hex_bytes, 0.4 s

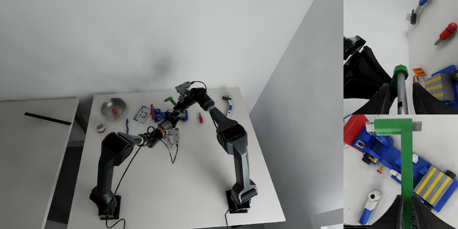R 40 885 655, -38 89 26, 77 15 62, 11. L 23 892 604, 65 18 74, 7 95 -30, 28. Camera 1029, 0 82 57, 100 1 0

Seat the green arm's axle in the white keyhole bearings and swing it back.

800800800800800800FFF7FD807801800800800B72
